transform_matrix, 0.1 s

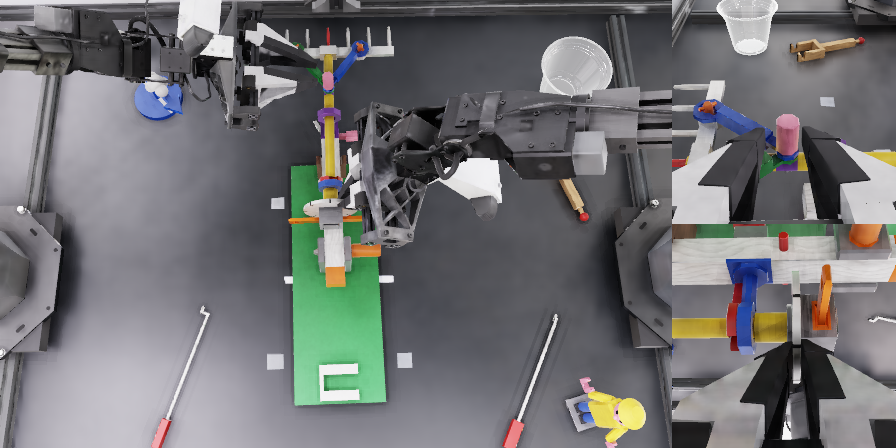R 70 -10 142, -1 49 -87, -100 -3 -1, 4. L 230 34 149, 0 -98 -20, -100 0 0, 21. Camera -156 -7 800, 29 1 -96, -1 -100 -1
right matrix: 0.029 -1.000 -0.009 0.070 -0.869 -0.030 0.494 -0.010 -0.494 -0.006 -0.869 0.142; gripper: 0.004
left matrix: 0.004 -1.000 0.003 0.230 -0.203 -0.004 -0.979 0.034 0.979 0.003 -0.203 0.149; gripper: 0.021

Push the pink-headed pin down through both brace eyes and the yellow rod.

right matrix: 0.029 -1.000 -0.010 0.070 -0.869 -0.030 0.494 -0.010 -0.494 -0.006 -0.870 0.142; gripper: 0.000
left matrix: 0.006 -1.000 0.000 0.228 -0.209 -0.002 -0.978 0.046 0.978 0.006 -0.209 0.149; gripper: 0.022
